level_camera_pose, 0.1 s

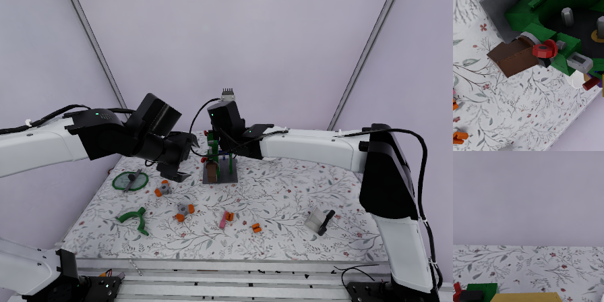R -1 329 523, -3 27 96, 100 -1 3, 23. L -110 353 355, 40 77 50, 29 -62 73, 83. Camera 598, -1 67 74, 100 2 0
R500582381497527596600499503023 L473588339540577550529438573083

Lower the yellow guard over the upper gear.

R499584380496527596600500504000 L472588339540577550529438573082
